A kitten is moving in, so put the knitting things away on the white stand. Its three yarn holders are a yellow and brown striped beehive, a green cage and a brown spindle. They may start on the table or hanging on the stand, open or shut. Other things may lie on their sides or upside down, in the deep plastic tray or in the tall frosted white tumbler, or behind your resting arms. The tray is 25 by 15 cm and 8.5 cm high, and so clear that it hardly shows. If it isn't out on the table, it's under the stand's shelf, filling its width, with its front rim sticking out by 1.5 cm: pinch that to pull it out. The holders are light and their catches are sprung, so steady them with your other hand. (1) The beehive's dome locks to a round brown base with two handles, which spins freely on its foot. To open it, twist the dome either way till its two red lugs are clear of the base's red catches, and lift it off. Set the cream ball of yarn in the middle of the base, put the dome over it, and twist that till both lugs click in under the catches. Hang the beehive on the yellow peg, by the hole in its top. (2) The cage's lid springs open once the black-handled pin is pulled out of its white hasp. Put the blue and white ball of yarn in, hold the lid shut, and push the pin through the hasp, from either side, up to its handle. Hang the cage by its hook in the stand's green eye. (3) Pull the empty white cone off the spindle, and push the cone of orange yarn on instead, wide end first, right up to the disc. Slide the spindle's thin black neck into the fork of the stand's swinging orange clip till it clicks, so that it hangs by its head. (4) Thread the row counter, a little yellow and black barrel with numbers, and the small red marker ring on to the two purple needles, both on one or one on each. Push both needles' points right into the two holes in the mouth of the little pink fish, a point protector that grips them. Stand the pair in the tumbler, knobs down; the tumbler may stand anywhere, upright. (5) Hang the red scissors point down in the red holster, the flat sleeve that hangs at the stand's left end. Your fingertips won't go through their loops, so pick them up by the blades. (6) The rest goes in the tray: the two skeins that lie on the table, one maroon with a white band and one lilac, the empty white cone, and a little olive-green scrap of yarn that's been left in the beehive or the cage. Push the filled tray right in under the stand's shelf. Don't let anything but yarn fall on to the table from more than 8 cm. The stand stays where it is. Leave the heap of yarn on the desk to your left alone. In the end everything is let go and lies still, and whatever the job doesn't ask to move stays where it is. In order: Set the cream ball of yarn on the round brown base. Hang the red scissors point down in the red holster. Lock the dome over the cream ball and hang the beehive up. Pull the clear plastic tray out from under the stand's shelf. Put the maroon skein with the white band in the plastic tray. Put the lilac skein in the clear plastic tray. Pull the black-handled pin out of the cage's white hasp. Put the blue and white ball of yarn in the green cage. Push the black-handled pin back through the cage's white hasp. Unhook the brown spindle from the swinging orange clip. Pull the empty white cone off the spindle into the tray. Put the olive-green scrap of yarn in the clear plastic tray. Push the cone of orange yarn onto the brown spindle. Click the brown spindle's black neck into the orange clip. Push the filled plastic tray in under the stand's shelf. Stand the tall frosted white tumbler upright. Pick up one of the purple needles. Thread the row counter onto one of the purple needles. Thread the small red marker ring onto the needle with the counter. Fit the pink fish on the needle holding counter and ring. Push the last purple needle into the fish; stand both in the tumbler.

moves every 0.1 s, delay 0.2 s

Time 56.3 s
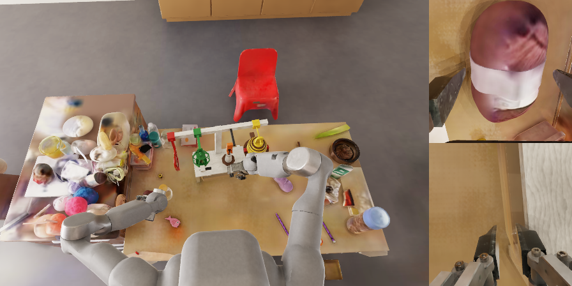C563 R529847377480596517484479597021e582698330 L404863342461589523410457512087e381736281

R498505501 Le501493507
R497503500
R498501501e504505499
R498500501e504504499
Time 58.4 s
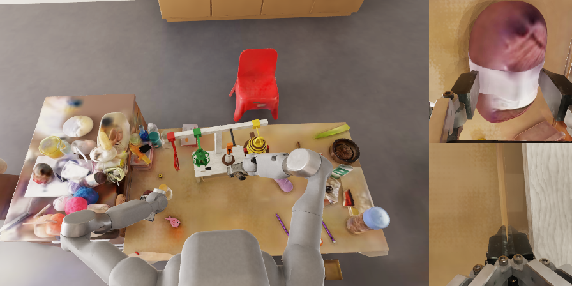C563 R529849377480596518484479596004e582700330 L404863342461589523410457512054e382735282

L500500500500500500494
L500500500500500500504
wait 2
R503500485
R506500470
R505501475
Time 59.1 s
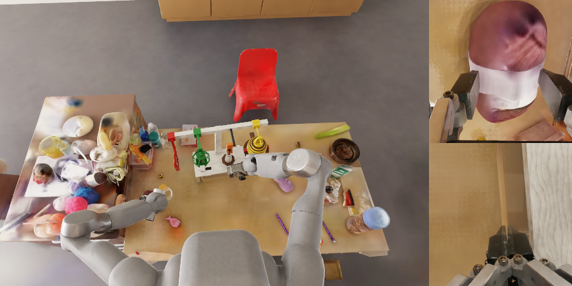C563 R529849376480596518485478596004e583700330 L404863342461589523410457512054e382735282

R505500475
R507500470
R505500476e517501495
R505500475e519503494
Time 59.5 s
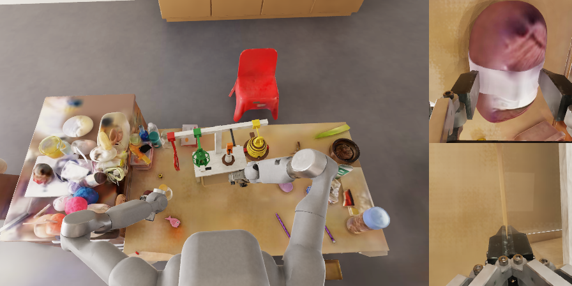C563 R531849365480596518485478596004e588698328 L404863342461589523410457512054e382735282

R504500468
R501500474
R502500477
R505500477
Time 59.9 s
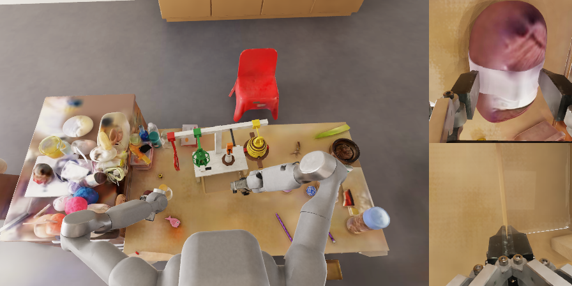C563 R532849355480596518484479596004e593698326 L404863342461589523410457512054e382735282

R505500476
R503500485e510502496
R503500488e510503496
R502499488
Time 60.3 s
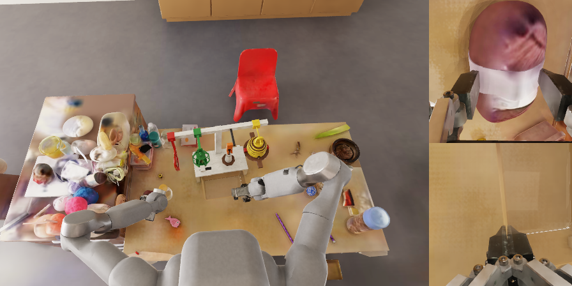C563 R534849348480596518484479596004e596699325 L404863342461589523410457512054e382735282

R501500487
R501500490
R502500492
R501500493
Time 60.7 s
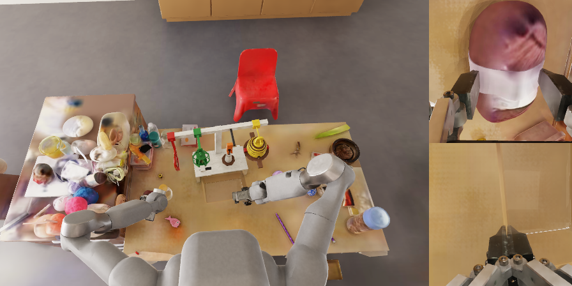C563 R534849343480596518484479597004e598699324 L404863342461589523410457512054e382735282

R501500493
R501500493
R502500493
R501500496
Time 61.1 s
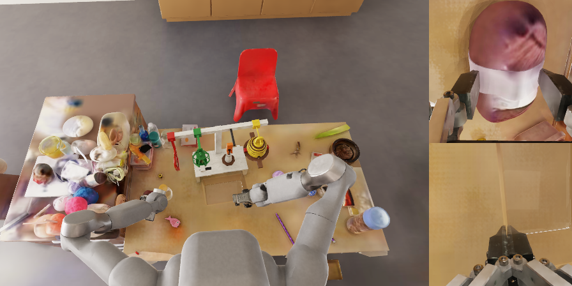C563 R535849341480596518484479597004e599699323 L404863342461589523410457512054e382735282

R500500498
hold
hold
hold
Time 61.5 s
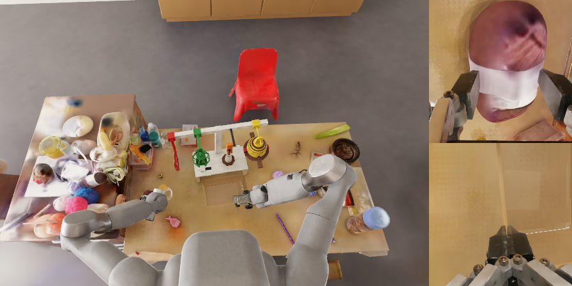C563 R535849340480596518484479597004e600699323 L404863342461589523410457512054e381734282

hold
R500500500500500500540 L506486497500500499490
R500500500500500500540 L512473493
R500500500500500500540 L516466494
R500500500500500500540 L513477497
R509481501499503500540 L511468499500496498490
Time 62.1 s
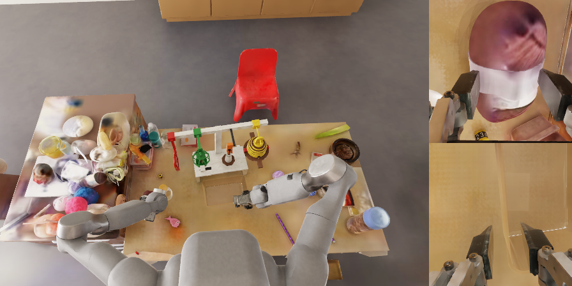C563 R535849340480596518484479596043e601698322 L407855339461589523410458511053e379731280

R517461502499506501529 L511452497500492497490
R522471510500509502515 L513449505502492495490
R523491513499512502505 L512458505501492495490
R525502512498513501500 L508462505501492496490e496480501
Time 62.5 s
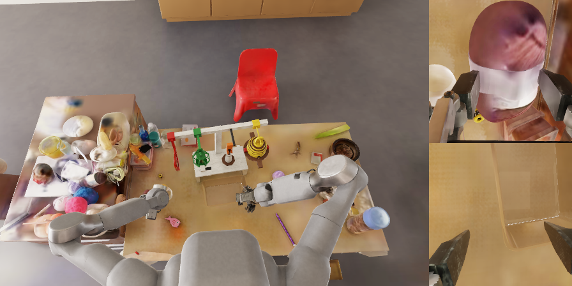C563 R540840341479596518492480598083e606693319 L412839338463591518408462503053e377725278

R517501511499508501500 L506475505501495497490e498482503
R517501511499508501500 L511479505501494498490
R521502514498511501500 L519477503500491496490
R525503516498513502500 L527472508501490494490
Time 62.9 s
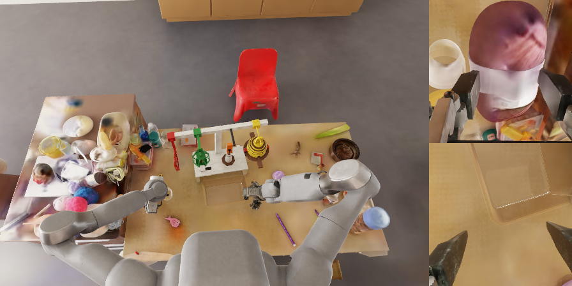C563 R548840345480596519506482598084e613692314 L415829338465593514406466492053e376719279

R515501511500508501500 L515482507501494497490e504487512
R515501510500508501500 L520491507501496498490e508489519
R518502512498511502500 L528495505500493497490
R525503515498513502500 L535495508500491496490
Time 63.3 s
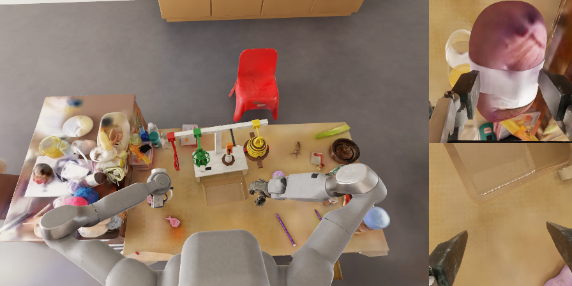C563 R556841349481596519523485596084e617693310 L427821340471595510406473480053e379717286

R516502512500508501500 L521496507500494498490
R515502510500508501500 L521498507500495498490e512490520
R518502512499510502500 L528500505500492497490e516488525
R524502515498512502500 L533498509501493497490
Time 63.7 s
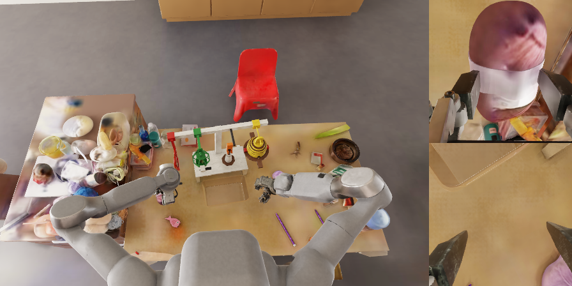C563 R563842353482596520534487593084e620694308 L437820341474596506407477472053e384716293

R516501511499508501500 L520499506500495498490
R516501512500508501500 L522500505500495497490
R519502513499511501500 L529500505500492497490e519490521
R524503515498513501500 L536500507500492496490e523488526
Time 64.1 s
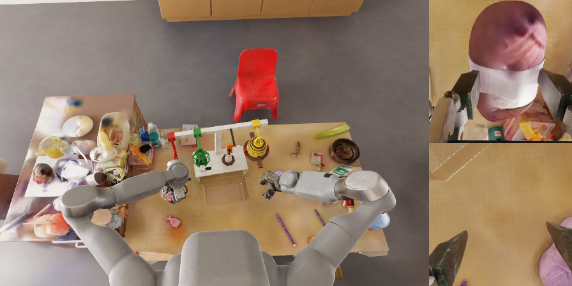C563 R570843357483596521547489588084e623696305 L448820343478597504409481463053e391714301

R516502511499508501500e507507493 L519498508501495499490
R517502511499508501500e507507493 L519501506500495498490
R519502512498511502500 L529502505499493497490e519496517
R524502516499513502500 L536502507500491496490e523495519
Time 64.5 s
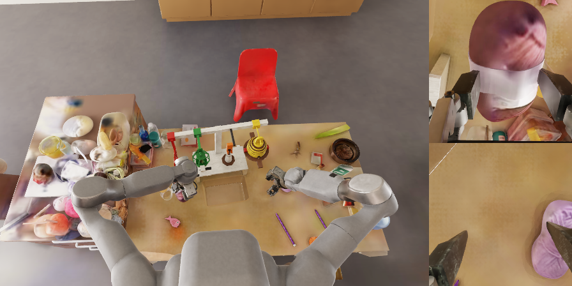C563 R577844361484596521559492580084e625698303 L460820345482598502412485454053e398712308

R517502511500508501500 L520501508501495498490
R517502510499508501500 L519505506500495498490
R519502512498511502500 L528508505500492496490
R525502516499512501500 L535510506500491495490e523504514
